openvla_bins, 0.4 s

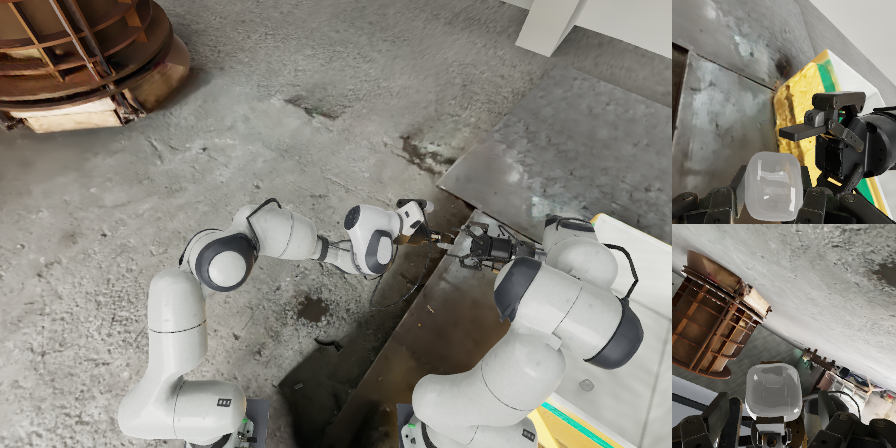R 347 54 1118, -93 -17 32, -19 98 -3, 76. L 335 49 1125, 84 19 50, 50 7 -86, 45. Camera 1353, 2 -57 -82

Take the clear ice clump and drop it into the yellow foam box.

123 127 130 129 129 127 221 128 128 128 127 128 127 13
